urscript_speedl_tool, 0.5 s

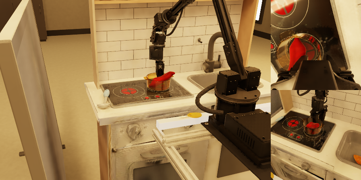R 88 327 907, 1 99 -12, 4 12 99, 28. Camera 442, 0 40 92, 100 -1 0

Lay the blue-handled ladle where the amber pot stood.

speedl(in_tool([0.168, -0.109, -0.004, -0.05, 0.06, 1.55]), a=5)
rq_move(114)
